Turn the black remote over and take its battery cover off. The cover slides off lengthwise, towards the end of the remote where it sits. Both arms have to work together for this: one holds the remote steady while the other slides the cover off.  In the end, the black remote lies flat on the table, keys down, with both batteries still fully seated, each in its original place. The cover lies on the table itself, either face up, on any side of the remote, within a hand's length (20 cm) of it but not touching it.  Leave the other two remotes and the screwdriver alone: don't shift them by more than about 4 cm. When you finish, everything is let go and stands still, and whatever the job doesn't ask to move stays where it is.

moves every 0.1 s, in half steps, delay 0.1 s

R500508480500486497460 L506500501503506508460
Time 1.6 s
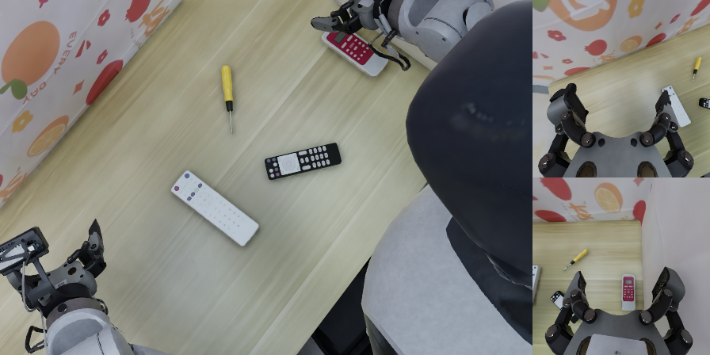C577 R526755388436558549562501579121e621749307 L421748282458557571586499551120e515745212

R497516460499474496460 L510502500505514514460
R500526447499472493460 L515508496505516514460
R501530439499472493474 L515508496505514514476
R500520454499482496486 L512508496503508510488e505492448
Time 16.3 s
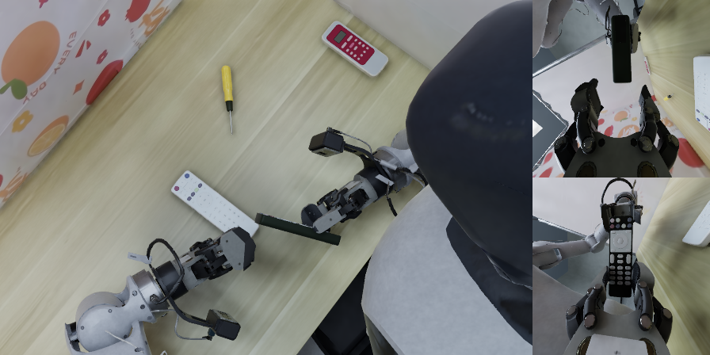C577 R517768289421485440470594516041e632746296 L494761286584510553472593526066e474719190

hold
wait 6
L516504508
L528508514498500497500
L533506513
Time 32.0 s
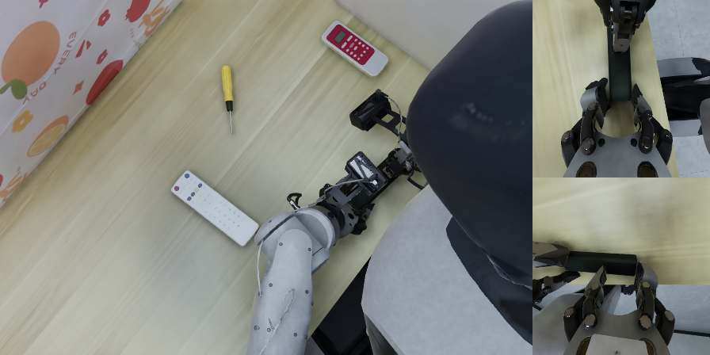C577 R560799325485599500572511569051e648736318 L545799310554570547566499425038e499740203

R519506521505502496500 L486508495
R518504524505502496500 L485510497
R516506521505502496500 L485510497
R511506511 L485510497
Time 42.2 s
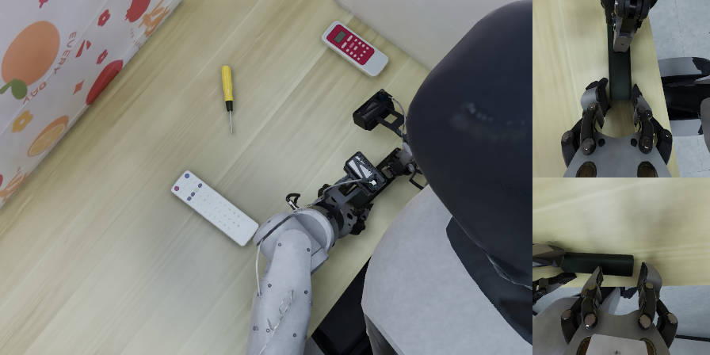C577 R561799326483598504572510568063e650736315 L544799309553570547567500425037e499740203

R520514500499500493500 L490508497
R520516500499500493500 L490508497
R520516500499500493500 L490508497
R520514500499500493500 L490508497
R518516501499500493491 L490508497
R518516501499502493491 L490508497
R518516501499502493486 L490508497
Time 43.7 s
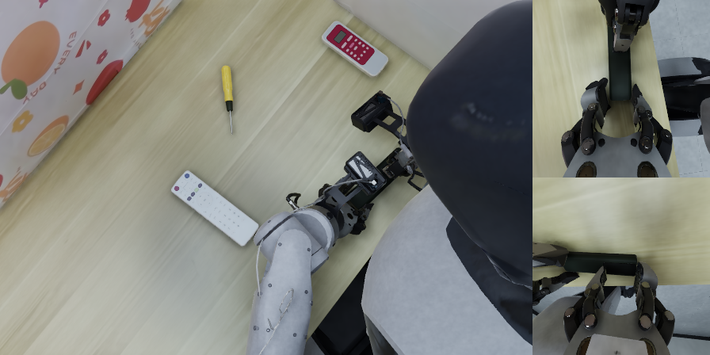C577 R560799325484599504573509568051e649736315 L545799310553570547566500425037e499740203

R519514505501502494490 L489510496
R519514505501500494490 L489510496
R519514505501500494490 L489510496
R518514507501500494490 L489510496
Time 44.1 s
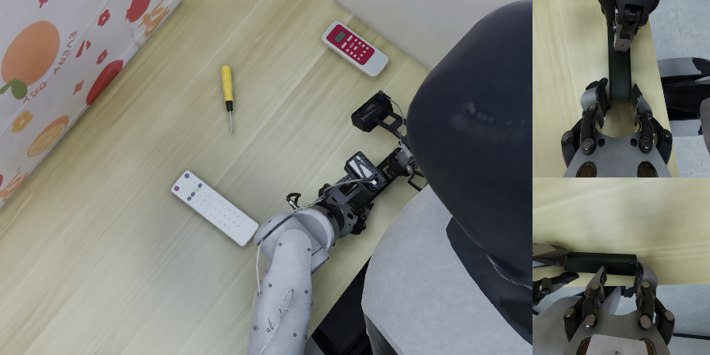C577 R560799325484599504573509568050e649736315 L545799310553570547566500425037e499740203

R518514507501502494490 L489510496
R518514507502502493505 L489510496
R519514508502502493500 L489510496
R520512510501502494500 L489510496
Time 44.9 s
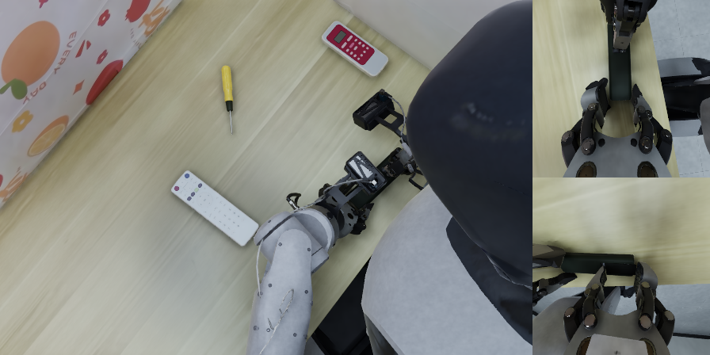C577 R561799326484599504573509568051e649736316 L545799310553570547566500425037e499740203

R516510508 L489510496
R515510506 L489510496
R515510506 L489510496
R514510505 L489510496
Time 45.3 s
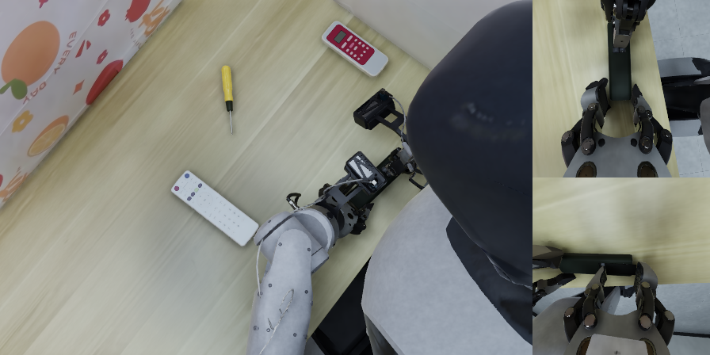C577 R562799326485599505574508567051e649736316 L545799310553570547566500425037e499740203

R514510505 L489510496
R514510505 L489510496
R514510505 L489510496
R508502504500500497500 L489510496
R503494500500498500500 L489510496
R511494507 L489510496
R518494514 L489510496
R527494525 L489510496e480492503
R535492531 L489510496e477492503
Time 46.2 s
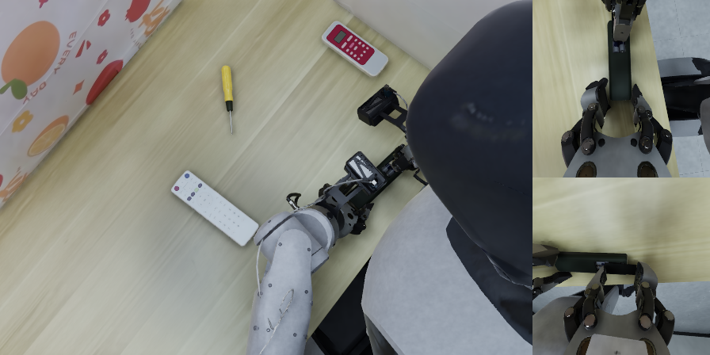C577 R564798328485599504573508568050e651734317 L545799310553570547567499425037e499740203

R540492542503500498500 L489510496
R541494544505498494500 L489510496
R537496537505498494500 L489510496
R528502529504498495500 L490508497
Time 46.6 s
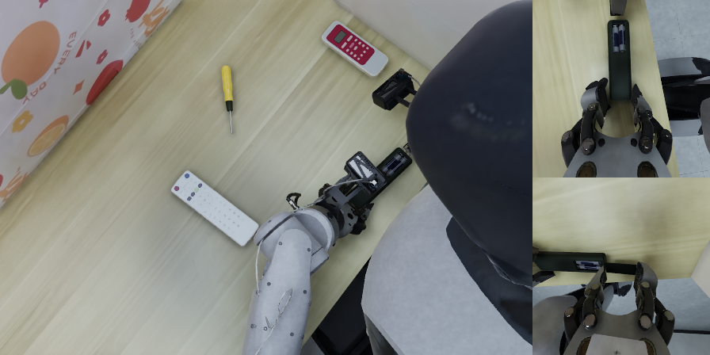C577 R571797336488599506573505568050e656730319 L545799310553570547566500425037e497739204

R520508522e511480527 L490508497
R515512519502498496500e508482529 L490508497e487494503
R515510519504498495500 L490508497e484494502
R508508514 L490508497
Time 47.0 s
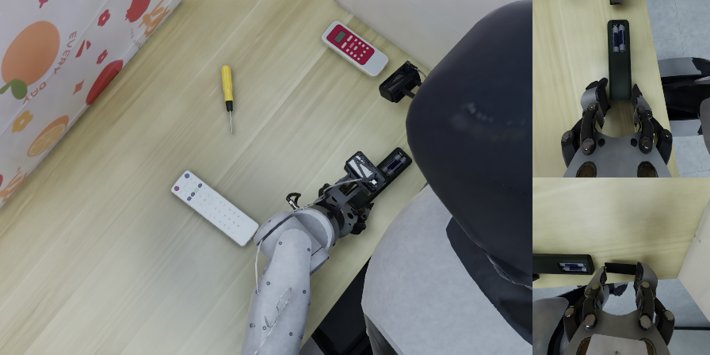C577 R575799340490599508572502569050e658726322 L545799310553570547567499425037e496739204

R509506511 L492506496
R510506513502498499500e505488519 L493506498
R508510507e502490519 L494506499
R504512505 L494504499
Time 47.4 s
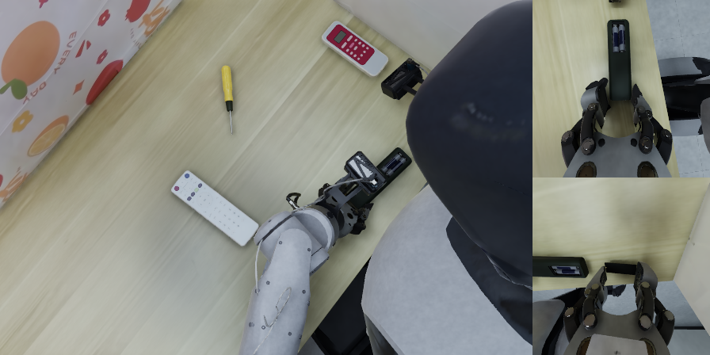C577 R576800342491599508572501569050e659725324 L545799310553571547567500425037e495739204

R500506500 L494504499
L496504498
L496504498
L494504499
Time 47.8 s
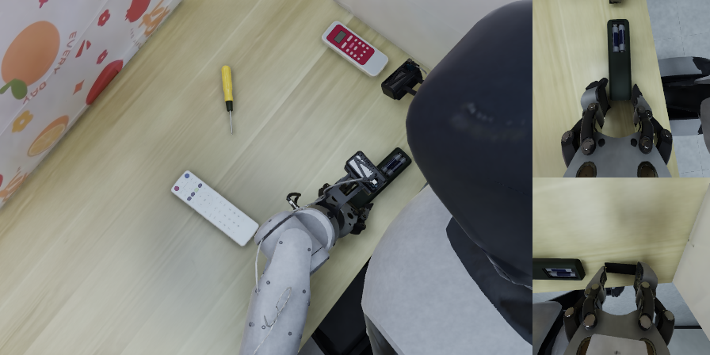C577 R577802343491599509572500570050e659725325 L545799310553571547567500425037e495739204

L494504499
L496504498
L496504498
L494504499
R500500500500500500514 L494504499500500503521
R500500500500500500512 L496504498500500503521
R500500500500500500509 L498500501500500500516
hold
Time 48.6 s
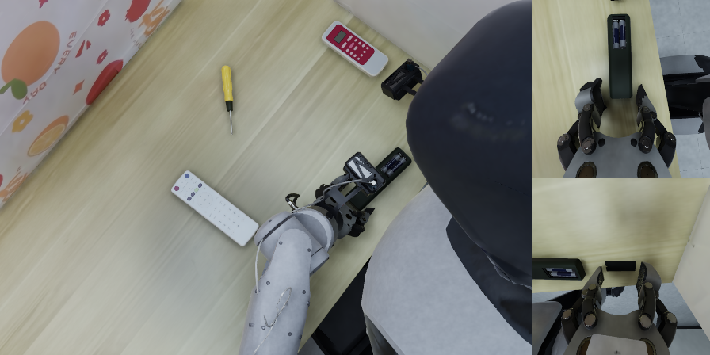C577 R577802343491599509572500570061e659725325 L544800309552572546567500426055e495739204

hold
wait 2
R500496500 L501490502
R500492500 L501482502
R500480500 L498458497
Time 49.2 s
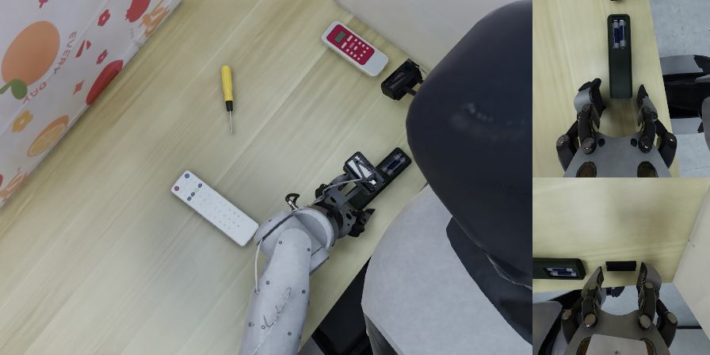C577 R576801342491599509572500570062e659725325 L544799309552572546567500426057e495738204

R501474502 L494444495
R502480503 L495456496
R502484503e503486520 L495466494
R503486500e503484523 L493468491
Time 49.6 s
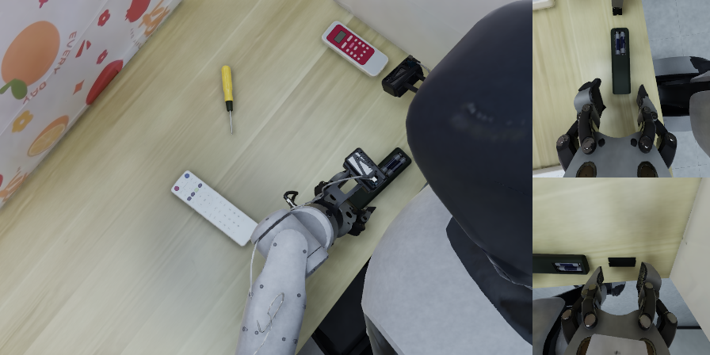C577 R576797342491599508572501570062e659724327 L543791308552572546567500426057e493737202

R501486504 L492470493
R501488502 L495476494
R501490502 L496480495
R503492500 L496482495
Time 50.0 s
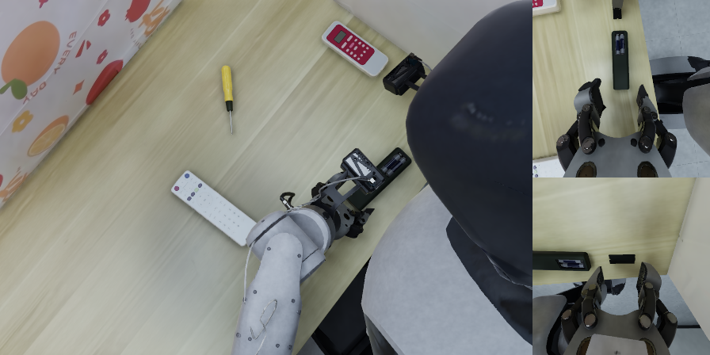C577 R576795342491599509571500570062e660721330 L541786307552572546567500426057e492736201

R504494502 L496484495
R503494500e499490516 L496484495
R503494500e501488517 L498484497
R501494504 L498486497
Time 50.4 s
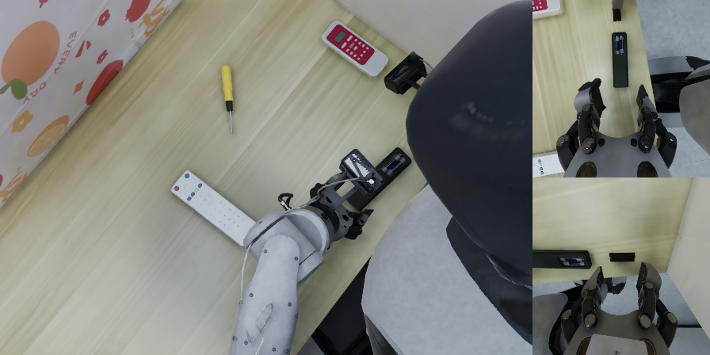C577 R577793342491599508572501570062e660720331 L540784306552572546567500425057e491735200

R500496503 L499492498
L500496500
hold
hold
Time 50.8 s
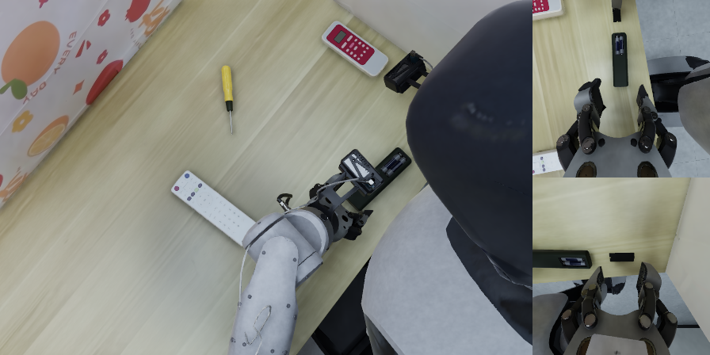C577 R576793342491599509572500570062e660720332 L540783305552572546567500425057e490735199

hold
hold
hold
hold
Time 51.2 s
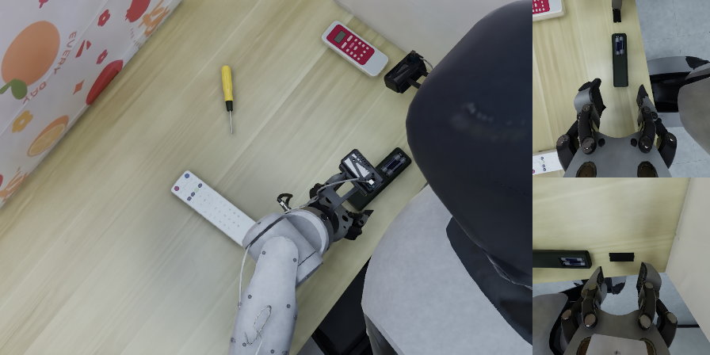C577 R576793342491599509572500570062e660720332 L540782306552572546567500425057e490735199

hold
hold
hold
hold
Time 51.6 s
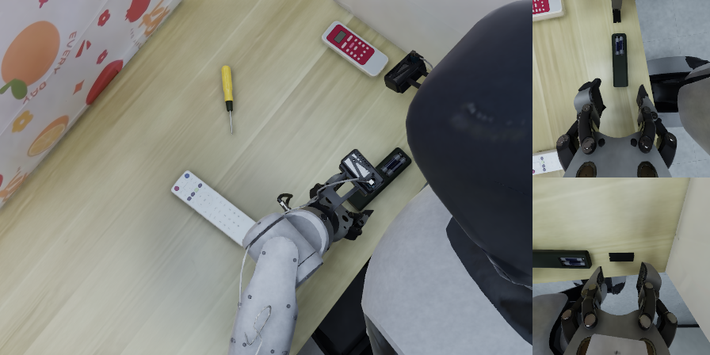C577 R576793342491599509572500570062e660720332 L540782305552572546567500425057e490735199

hold
hold
hold
hold
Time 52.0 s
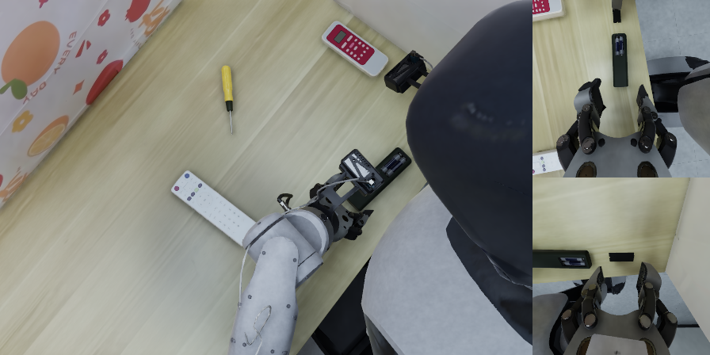C577 R576793342491599509572500570062e660720332 L540782306552572546567500425057e490735199

done
